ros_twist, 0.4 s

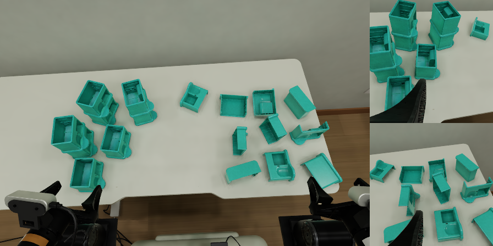R 103 -303 327, 87 3 -50, -2 -100 -9, 100. L 101 285 302, 83 -16 -54, -12 -99 11, 100. Camera 25 8 852, 40 3 -91, -1 -100 -4

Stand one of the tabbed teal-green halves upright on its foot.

right_twist: {linear: {x: 0.059, y: 0.037, z: -0.045}, angular: {x: -0.33, y: 0.44, z: 0.48}}
right_gripper: {position: 0.100}
left_twist: {linear: {x: 0.000, y: 0.000, z: 0.000}, angular: {x: 0.00, y: 0.00, z: 0.00}}
left_gripper: {position: 0.100}
